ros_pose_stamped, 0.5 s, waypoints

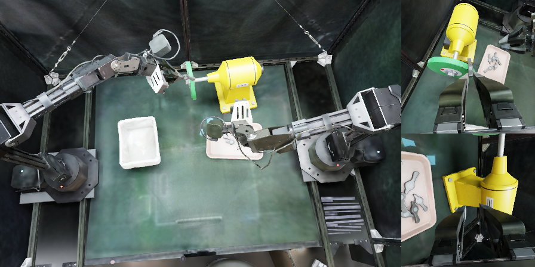R 148 -139 180, 73 11 -68, 68 2 73, 24. L 239 38 274, 14 -76 -64, -92 -33 20, 8. Camera -221 -6 1044, 32 -1 -95, -7 -100 -1
right_pose: {position: {x: 0.1479, y: -0.1386, z: 0.1800}, orientation: {x: 0.626, y: 0.668, z: 0.314, w: 0.251}}
right_gripper: {position: 0.0236}
left_pose: {position: {x: 0.2388, y: 0.0379, z: 0.2744}, orientation: {x: 0.763, y: -0.487, z: 0.288, w: 0.312}}
left_gripper: {position: 0.0077}

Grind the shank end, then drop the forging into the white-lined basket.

right_pose: {position: {x: 0.1307, y: -0.1766, z: 0.1400}, orientation: {x: 0.682, y: 0.665, z: 0.246, w: 0.179}}
right_gripper: {position: 0.0240}
left_pose: {position: {x: 0.2264, y: 0.0284, z: 0.2919}, orientation: {x: 0.815, y: -0.486, z: 0.263, w: 0.176}}
left_gripper: {position: 0.0000}
